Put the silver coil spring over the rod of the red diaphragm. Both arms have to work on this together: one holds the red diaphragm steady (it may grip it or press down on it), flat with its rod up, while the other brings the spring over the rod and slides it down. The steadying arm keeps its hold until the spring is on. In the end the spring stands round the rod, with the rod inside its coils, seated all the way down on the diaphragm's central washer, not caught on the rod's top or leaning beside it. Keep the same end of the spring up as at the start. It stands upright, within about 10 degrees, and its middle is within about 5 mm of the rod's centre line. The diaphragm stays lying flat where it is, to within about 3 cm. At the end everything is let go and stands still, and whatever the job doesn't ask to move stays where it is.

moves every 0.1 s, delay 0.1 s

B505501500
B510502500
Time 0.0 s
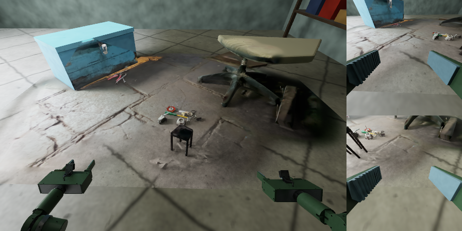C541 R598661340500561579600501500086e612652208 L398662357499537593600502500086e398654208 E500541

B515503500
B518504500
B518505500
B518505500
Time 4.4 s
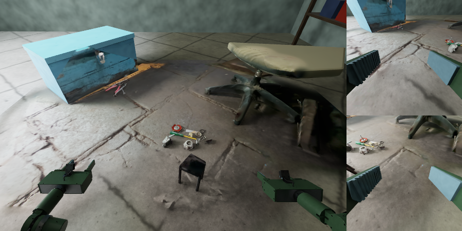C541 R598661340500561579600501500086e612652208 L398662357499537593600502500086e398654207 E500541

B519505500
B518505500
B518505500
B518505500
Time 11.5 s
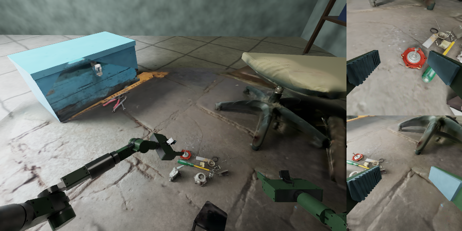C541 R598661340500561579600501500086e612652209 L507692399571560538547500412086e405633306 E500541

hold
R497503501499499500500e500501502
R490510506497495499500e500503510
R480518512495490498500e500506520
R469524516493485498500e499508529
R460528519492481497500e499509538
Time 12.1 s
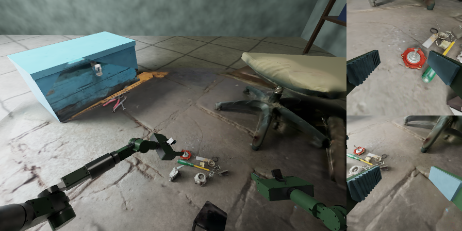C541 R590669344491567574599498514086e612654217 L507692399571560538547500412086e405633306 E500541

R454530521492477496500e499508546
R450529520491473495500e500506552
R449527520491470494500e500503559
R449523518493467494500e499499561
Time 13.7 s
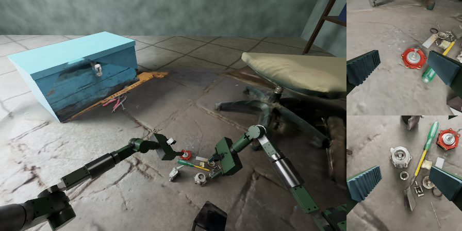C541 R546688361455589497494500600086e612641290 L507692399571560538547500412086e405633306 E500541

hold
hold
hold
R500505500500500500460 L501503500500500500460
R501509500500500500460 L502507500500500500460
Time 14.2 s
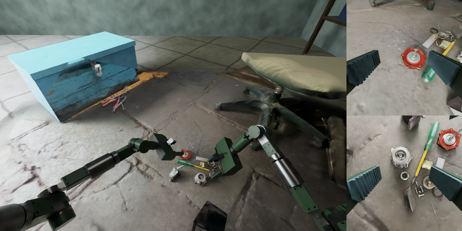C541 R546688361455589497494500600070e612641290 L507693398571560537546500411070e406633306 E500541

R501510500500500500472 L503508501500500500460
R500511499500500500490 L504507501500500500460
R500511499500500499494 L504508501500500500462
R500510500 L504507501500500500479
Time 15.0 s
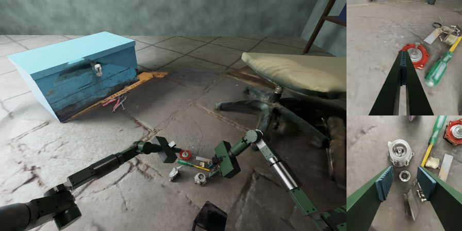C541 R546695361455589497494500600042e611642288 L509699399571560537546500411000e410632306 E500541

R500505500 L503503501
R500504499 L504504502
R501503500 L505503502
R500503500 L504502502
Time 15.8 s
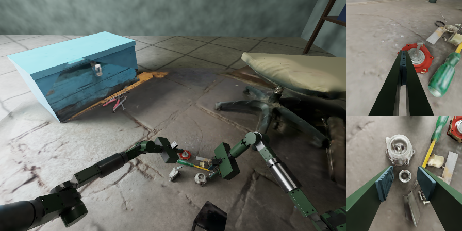C541 R546698361455589497494500600042e611643288 L512701400571560537546500411000e415630308 E500541

R500502500 L502503501
R500502500 L502503501
L501503501
R500501500 L501503500
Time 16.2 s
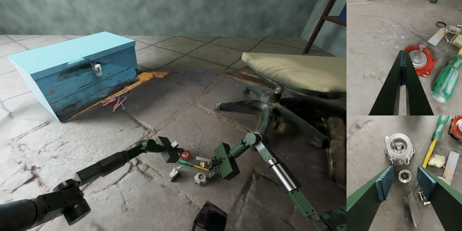C541 R546698361455589497494500600042e611643288 L513702401571560537546500411000e417629309 E500541

R500501500 L500503499
R500502500 L500504500
L500505500
L500505499
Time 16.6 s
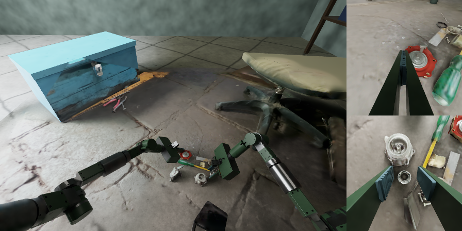C541 R546699361455589497494500600042e611643288 L514702402571559538547501412000e418629309 E500541

L499504499
L499502499
L499502499
L500503499
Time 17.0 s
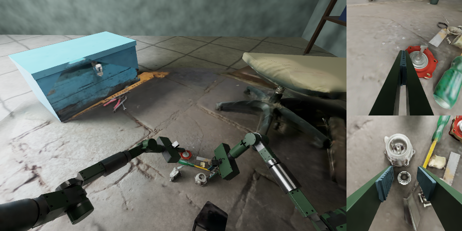C541 R546699361455589497494500600042e611643288 L514702402572558538547501412000e419629309 E500541

L499503499
L499502499
L499502499
L499502499
L500502499
R502501499500500500492 L499503499
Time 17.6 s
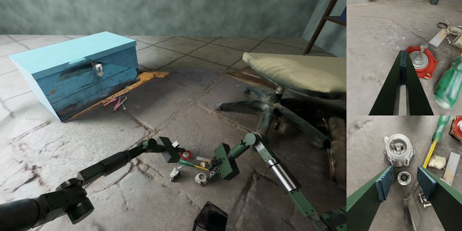C541 R546699361455589497494500600042e611643288 L514702402572558538547500412000e419629309 E500541

R505501498500500500492 L499502499
R503500499500500501473 L499502499
R501500500500500500475 L499503499
R500500500500500500490 L499502499
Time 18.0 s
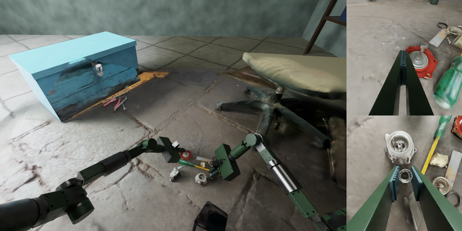C541 R547699361455589497494500600019e611643287 L514702402572558538547500412000e419629309 E500541

R500500500500500500491 L499502499
R500500500500500500492 L499503499
R500500500500500500492 L499502499
R500495500 L499502499
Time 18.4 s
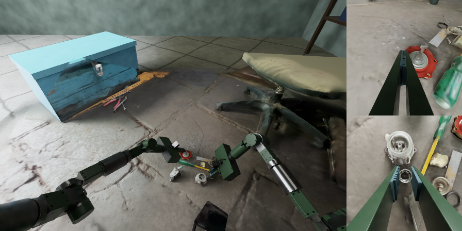C541 R547699361455589497494500600019e612643287 L514702402572558538547500412000e419629309 E500541

R500490500 L499502499
R500480500 L499502499
R500471500 L499503499
R500466501 L499503499
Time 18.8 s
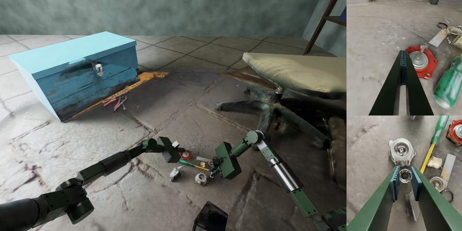C541 R546692360456590497494501600019e612642288 L514702402572558538547500412000e419629309 E500541

R501466501 L499502499
R501480501 L499502499
R500495501 L499502499
L499502499
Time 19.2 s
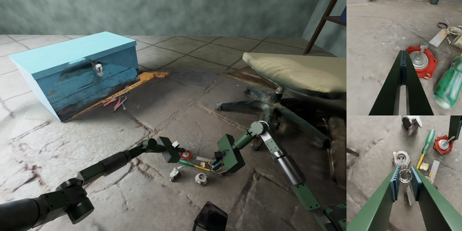C541 R547682361455589497494500600019e613640291 L514702402572558538547500412000e419629309 E500541

L499503499
L499503499
L499502499
L499502499
L499502499
R496501506500503500490e496500502 L499502499
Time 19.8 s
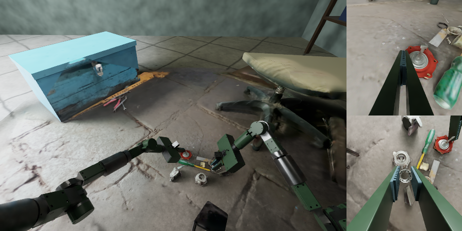C541 R547682361455589497494500600019e611640292 L514702402572558538547500412000e419629309 E500541

R484503523500511500490e484498509 L499503499
R470505541500519500490e469495517 L499503499
R459504552500524500490e458491522 L499502499
R452503554500526500490e452487524 L499502499
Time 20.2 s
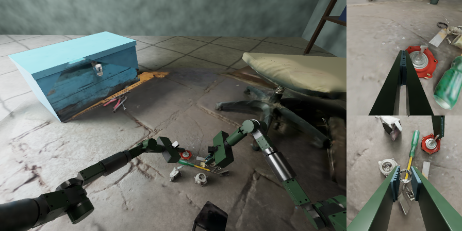C541 R536685376456590508521502598018e602638297 L514702402572558538547500412000e419629309 E500541

R450501550500525500490e450484522 L499502499
R453500542501521500490e453483519 L499503499
R461499530501515500490e463486513 L499503499
R475498517501509500490e477491507 L500502499
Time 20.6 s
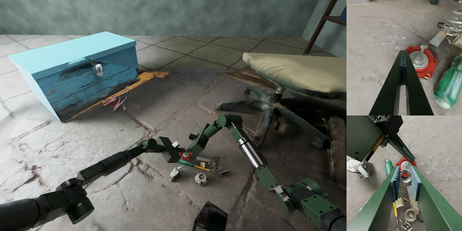C541 R517686394461590522551501586018e585633304 L514702402572558538547500412000e419629309 E500541

R489498506501503500490e492497502 L499502499
R498500501 L499502499
L499502499
L499503499
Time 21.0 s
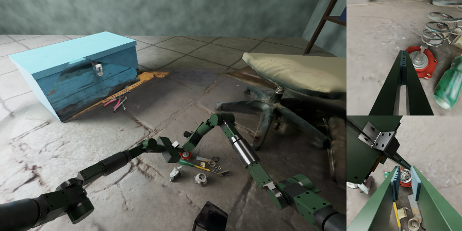C541 R514685396462589523554501584018e581631306 L514702402572558538547501412000e419629309 E500541

L499503499
L499502499
L499502499
L499502499
L499502499
R501501500 L499503499
R502502500 L499503499
R503503501 L499502499
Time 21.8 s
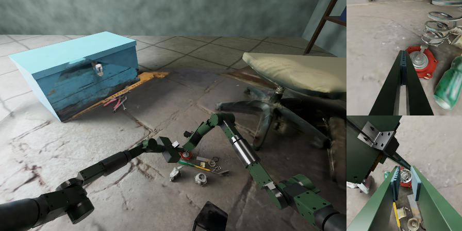C541 R515685396462589524554500584018e581631306 L514702402572558538547500412000e419629309 E500541

R503503501 L499502499
R501503500 L499502499
R500503500 L499502499
R500504500 L499503499
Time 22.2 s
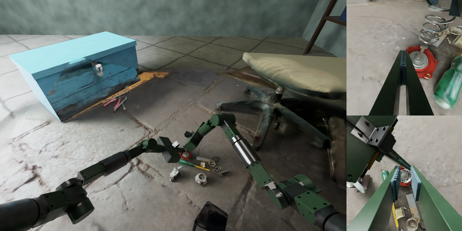C541 R516686397462590524554500584018e581631306 L514702402572558538547500412000e419629309 E500541

R500504500 L499503499
R500504500 L499502499
R500503500 L499502499
R500504499 L499502499
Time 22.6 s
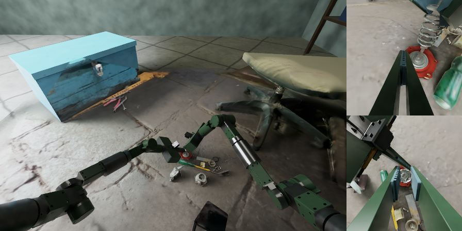C541 R516688397463590524554500584018e581631305 L514702402572558538547500412000e419629309 E500541

R500504500 L499503499
R500504500 L499503499
R500504500 L499502499
R500504500 L499502499
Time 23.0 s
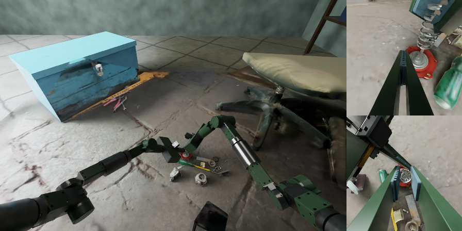C541 R516689397463590524554500584018e581631305 L514702402572558538547500412000e419629309 E500541

R500504499 L499502499
R500504499 L499502499
R500504500 L499502499
R500503500 L499502499
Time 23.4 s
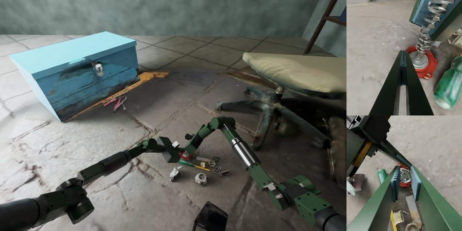C541 R516691397463590524554500584018e581632305 L514702402572558538547501412000e419629309 E500541

R500503500 L499503499
R500503500 L499503499
R499504500 L499502499
R500504500 L499502499
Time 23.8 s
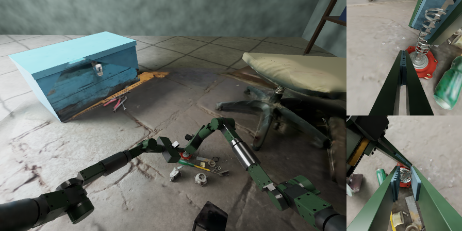C541 R516692397463590524554500584018e581632305 L514702402572558538547500412000e419629309 E500541

R500504500 L499502499
R500504499 L499503499
R500503499 L499503498
R500504500 L499502499
